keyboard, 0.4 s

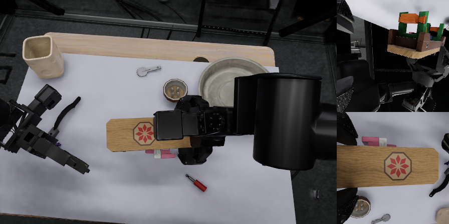R 23 627 226, -39 89 23, -5 -28 96, 76. L -183 598 127, 87 0 -49, -4 -100 -6, 82. Camera 759, 0 91 41, 100 0 0

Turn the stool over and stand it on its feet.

R> a7 f9 k11 e5 l4 x41
